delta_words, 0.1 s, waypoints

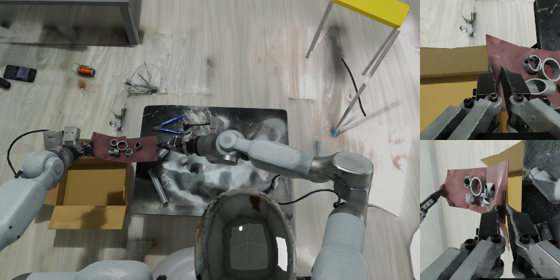R -161 1154 501, -82 53 22, 53 85 -4, 9. L -402 1143 506, 13 79 60, 99 -12 -5, 9. Camera 1282, 1 91 41, 100 -2 0

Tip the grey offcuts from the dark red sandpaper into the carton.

R left 31 up 2 away 3 cw 1 tipleft 3 close 9 L left 29 up 2 away 5 ccw 2 close 9
